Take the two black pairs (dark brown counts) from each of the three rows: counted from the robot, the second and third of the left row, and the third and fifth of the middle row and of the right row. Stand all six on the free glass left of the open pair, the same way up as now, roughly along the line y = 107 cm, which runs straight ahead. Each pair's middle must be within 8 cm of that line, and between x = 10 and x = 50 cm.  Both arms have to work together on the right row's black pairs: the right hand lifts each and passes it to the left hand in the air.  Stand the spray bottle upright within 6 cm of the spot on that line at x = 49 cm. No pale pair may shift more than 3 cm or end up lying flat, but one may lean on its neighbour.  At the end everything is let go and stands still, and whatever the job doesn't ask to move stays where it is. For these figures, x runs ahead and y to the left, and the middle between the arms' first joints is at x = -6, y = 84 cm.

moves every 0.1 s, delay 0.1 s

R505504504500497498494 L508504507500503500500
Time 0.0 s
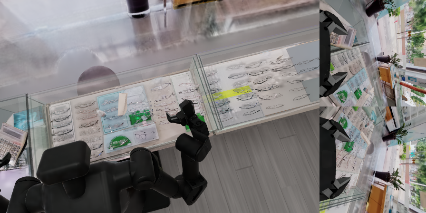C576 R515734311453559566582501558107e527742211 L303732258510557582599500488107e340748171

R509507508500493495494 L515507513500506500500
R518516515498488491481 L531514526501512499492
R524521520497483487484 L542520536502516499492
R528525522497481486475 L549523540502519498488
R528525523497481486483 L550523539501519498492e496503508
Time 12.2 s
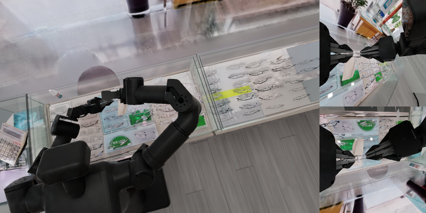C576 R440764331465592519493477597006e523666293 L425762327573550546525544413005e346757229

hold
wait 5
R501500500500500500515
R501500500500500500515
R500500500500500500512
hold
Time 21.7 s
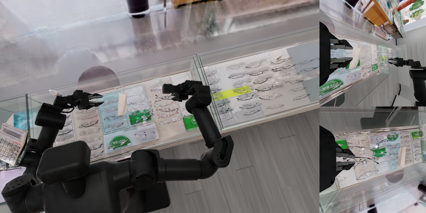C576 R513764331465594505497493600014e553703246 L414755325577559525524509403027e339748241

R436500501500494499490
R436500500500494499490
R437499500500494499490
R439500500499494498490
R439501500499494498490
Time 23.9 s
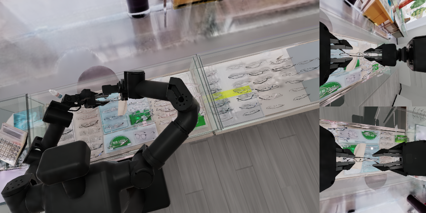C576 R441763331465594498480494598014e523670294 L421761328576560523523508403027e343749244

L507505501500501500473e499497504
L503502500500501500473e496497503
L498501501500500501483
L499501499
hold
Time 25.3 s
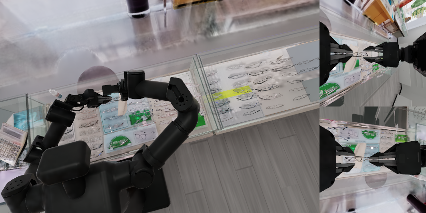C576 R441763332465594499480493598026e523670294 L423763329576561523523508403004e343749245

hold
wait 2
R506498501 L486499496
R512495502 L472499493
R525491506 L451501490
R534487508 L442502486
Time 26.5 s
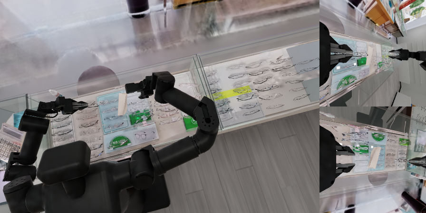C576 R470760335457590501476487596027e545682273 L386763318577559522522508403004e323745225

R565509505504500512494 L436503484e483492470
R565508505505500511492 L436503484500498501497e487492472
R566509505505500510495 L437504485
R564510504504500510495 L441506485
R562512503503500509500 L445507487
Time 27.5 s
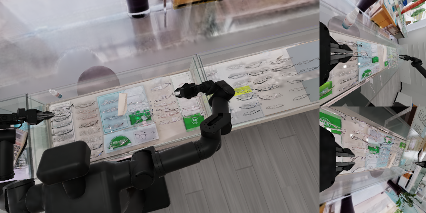C576 R521768338434575509477469592017e549690266 L339768306577560523523508403004e312738208

R501503499e501502498
Re502503495
hold
hold
hold
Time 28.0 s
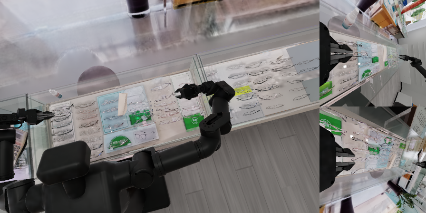C576 R522769337434575508477470593017e549691267 L339768306577560523523508403004e312738208

hold
hold
hold
hold
R494508501 L499514500
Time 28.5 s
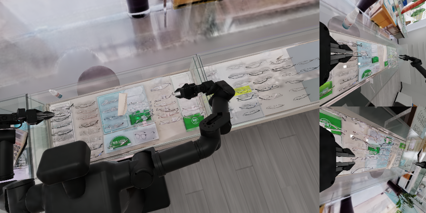C576 R522769337434575508477470592017e548691267 L339768306577560524523508403004e312738208

R487515502 L499529500501499500497
R484519501 L502531499
R484520499 L503524498
R487517499 L502515500
R489514498 L502510500
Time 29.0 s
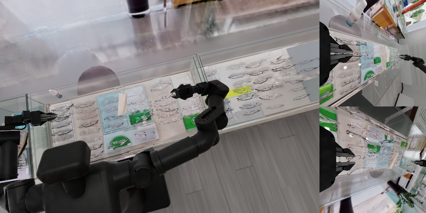C576 R516776339434575509478469592017e546690272 L338778306576560525524509403004e314740208

R491511499 L502505500500500499514
R491510500 L502503500500500500513
R495506500 L502502500499500500510
R498502500 L502502500
hold
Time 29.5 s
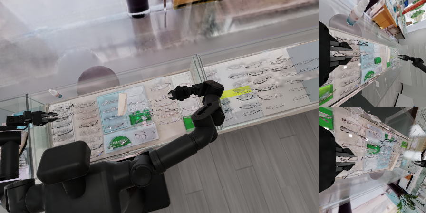C576 R512781338434575508477470593017e544691275 L338780306576560525525509404015e315741209

hold
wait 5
R500500501500501500483 L494495498
R500500500500501500483 L488490496
R500500500500500500492 L474481493
L465475489
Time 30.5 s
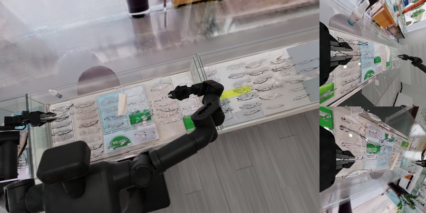C576 R512780339434575508477470593005e544691275 L336778305577559524524508403015e314739208

L460471486500497501500
L461470484499496502500
R500494500 L462469477496488504519
R500489500 L462467471493481506519e480459451
R499479501 L463468464491479507528e487460448
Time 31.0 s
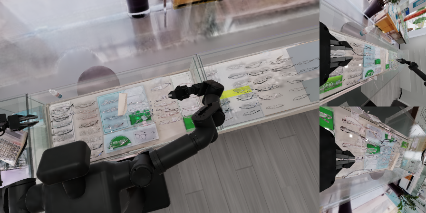C576 R512779339435575508477471593005e545691273 L317762297572562532537505407026e307730199

R499471501 L464471462489479508519
R498463503 L480483476494488504511
R497460505502501502496 L495496491498498501500
R495471507503501502496 L501502498
R495486507503501502496
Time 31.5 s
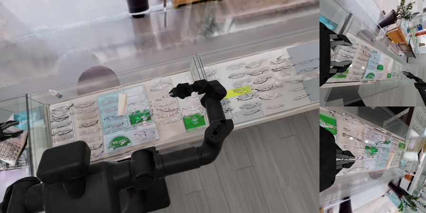C576 R512767338436576507477472593005e551694260 L306753286559570540556499417049e304720184

R499497501
R500500500
hold
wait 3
R489499497
R478498494
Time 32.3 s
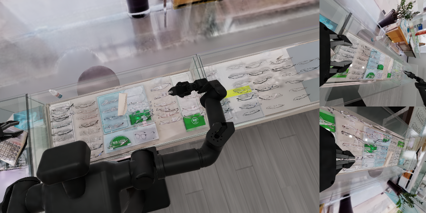C576 R511765338435576508478471593005e552696257 L306752286559570539556499417049e304720185

R456494488501501501496
R441492483
R433492480501501502496
R434496479
R434499478500500501496
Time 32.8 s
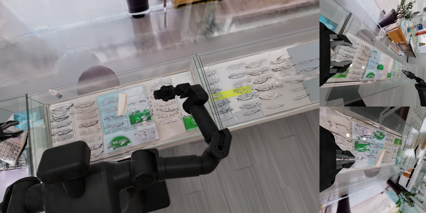C576 R486763332435575511481470594005e553701251 L306752286559570539556499417049e304720185

R434500478500500500496
R434501477
R434501476499500499496
R435502477
R436502476500499499496
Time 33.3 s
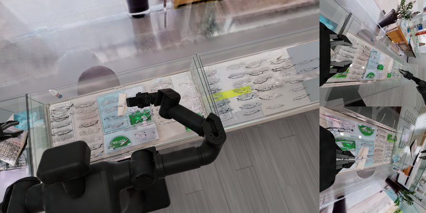C576 R452762323434574514486470594005e549691264 L306752286559570539556499417049e304720185

R437505476
R436505475499499498496e446468561
R435504475
R434503475500499499496
R434504476
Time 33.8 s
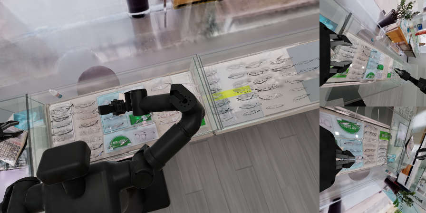C576 R419763314436575516488470595005e525673293 L306752286559570539556499417049e304720185

R434503477500499499496
R434502478500500500496
R433501478e434514521
R434503479500500500496e435518514
R433502479
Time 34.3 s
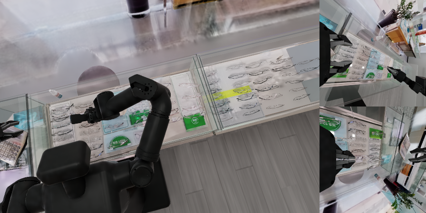C576 R387764304437575517489470595005e491674308 L306752286559570539556499417049e304720185

R443509481499500500496
R453516485
R464525489
R470529491e472538497
R483527494e486537498
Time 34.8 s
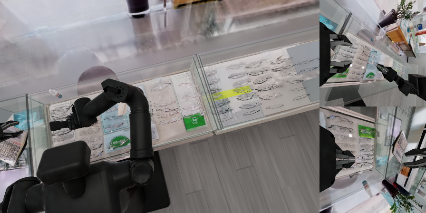C576 R362771297437575517490470595005e466683309 L306752286559570539556499417049e304720185

R492524494
R497515498
R500510500
R500505501500501500514e505515500
R500503500500501500512e506516500
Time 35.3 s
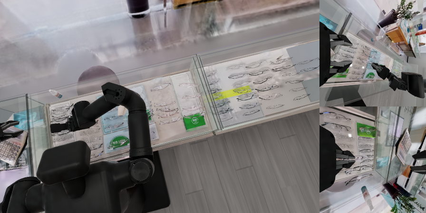C576 R359779295437576517490470595006e463693308 L306752286559570539556499417049e304720185

R500501500499501501509
hold
hold
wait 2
R505494499
R509489497
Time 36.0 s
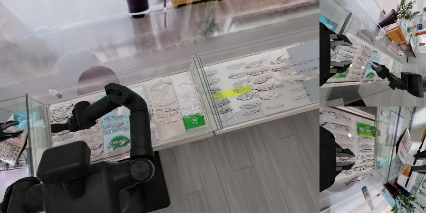C576 R359780295436575517491471595015e465697309 L306752286559570539556499417049e304720185

R518477496
R526469495
R536471499e541488505
R544478502e550492502
R555489506499501501500
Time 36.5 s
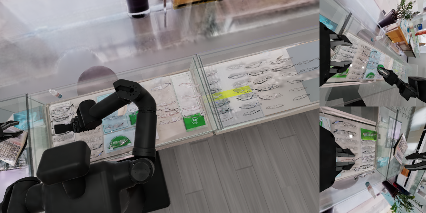C576 R372769293436575517490471595015e479691310 L306752286559570539556499417049e304720185

R561494510
R566499512499501501500
R566499511
R567499510498502500500
R566498510
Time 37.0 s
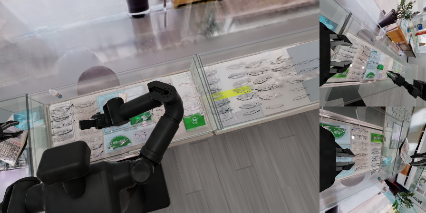C576 R403766297435574515491472596015e513688302 L306752286559570539556499417049e304720185

R565498511499502501500
R565499511
R565499511498503501500
R565498511498503502500
R565498512499503502500
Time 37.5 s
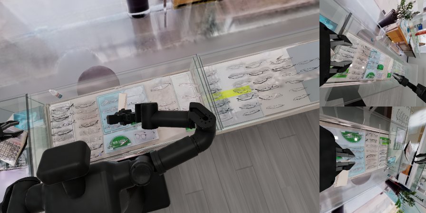C576 R436765302434574513491474596015e545690271 L306752286559570539556499417049e304720185

R565499513499503501500
R566500513498503501500
R567500514499504501500
R567500514499504501500
R567500513499503500500
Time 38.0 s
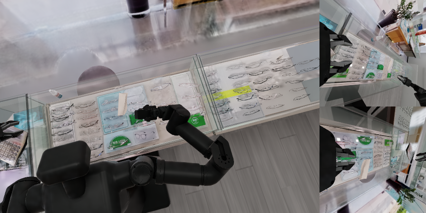C576 R468764307432572512492477597015e555696236 L306752286559570539556499417049e304720185

R568501513499502500500
R567500513
R565501512499503500500e498509491
R562501512499503501500e498511496
R550504511
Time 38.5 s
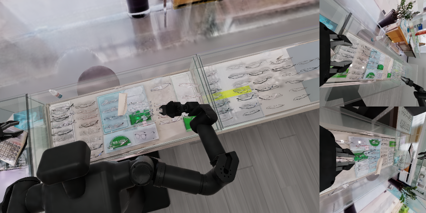C576 R501764312431572511494479598015e555697227 L306752286559570539556499417049e304720185

R542507510
R522505505
R507502503
hold
hold
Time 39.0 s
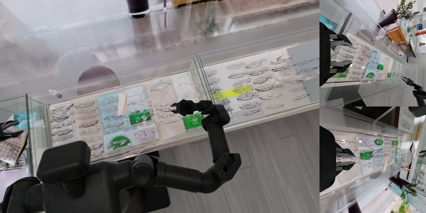C576 R514766314431571513496479598015e554699229 L306752286559570539556499417049e304720185

hold
R490510502
R481520503499499500500
R477523502
R478521502
R481519501
R483517501
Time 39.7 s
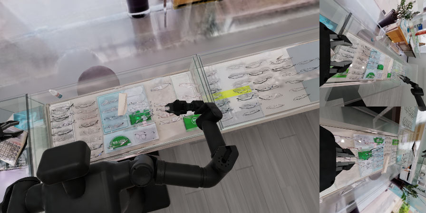C576 R506775316431571512496479598015e555699235 L306752286559570539556499417049e304720185

R487514501
R488512501
R494507501
R498503500
hold
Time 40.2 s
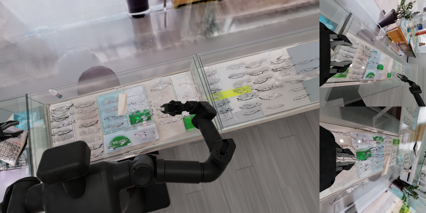C576 R500780317431571511495480598015e555699240 L306752286559570539556499417049e304720185

hold
R501500500501500499485
R501500500501500499485
R500499501500500500492
hold
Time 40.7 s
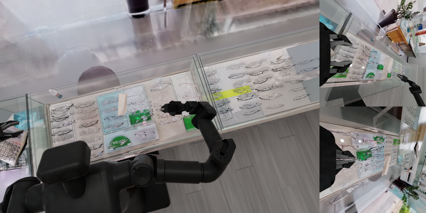C576 R500780317431572512495479598004e555699240 L306752286559570539556499417049e304720185

hold
hold
R500496499
R500491499
R500479500
R500471501
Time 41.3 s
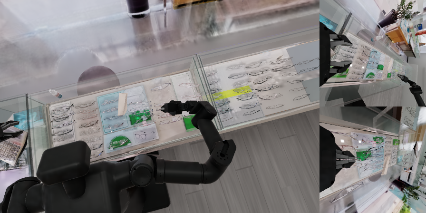C576 R500777316432572511494480598004e555699238 L306752286559570539556499417049e304720185

R499466502
R499464501
R499478501
R499492501
hold
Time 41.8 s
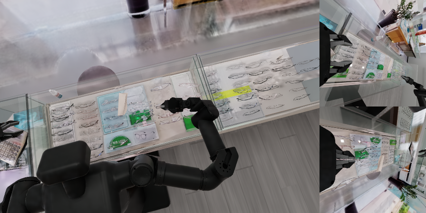C576 R500764317431572511494479598004e555699232 L306752286559570539556499417049e304720185

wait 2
R489499497
R478498494
R457495488500497500497
R442494485500496500497
R433495482501495501497
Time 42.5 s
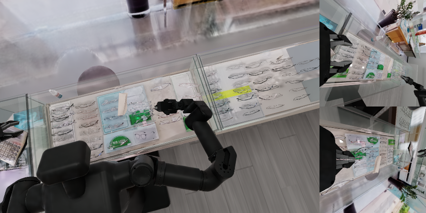C576 R488763314432572511494480598004e555698232 L306752286559570539556499417049e304720185

R433497481500496501497
R433500479499496500497
R432500480500495500497
R432500480500495500497
R433500480500495500497
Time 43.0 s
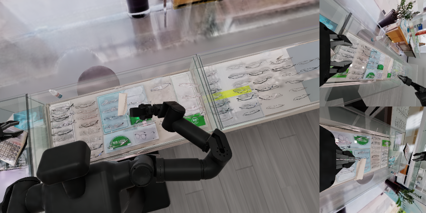C576 R455763306431572509491479597004e553695248 L306752286559570539556499417049e304720185

R433500479500494500497
R433501479500494499497
R434502479500494499497
R434502479500494499497
R435503480500495499497e430487562
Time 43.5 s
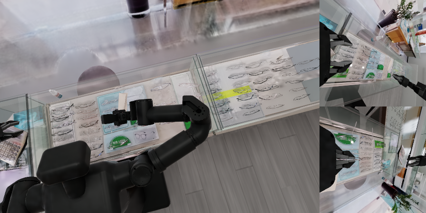C576 R421763298430571505485479597004e535686285 L306752286559570539556499417049e304720185

R434501481500495500497e427494551
R434501481500495500497
R433501482501496500497
R432501481501496500497
R432501481500496501497
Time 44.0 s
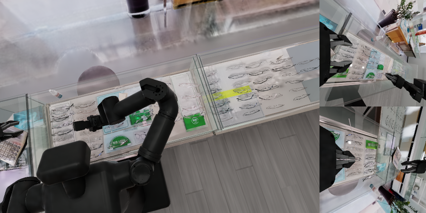C576 R388763289431572501480479596004e499684307 L306752286559570539556499417049e304720185

R433501482500496501497
R434502483500496500497
R444509485
R453516487e457528493
R464525489e467535491
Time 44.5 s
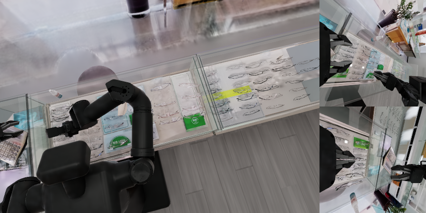C576 R357766282430572498475478594004e468689309 L306752286559570539556499417049e304720185

R469528489
R483527492
R492523496
R498516499e500520496
R499510498e503519497
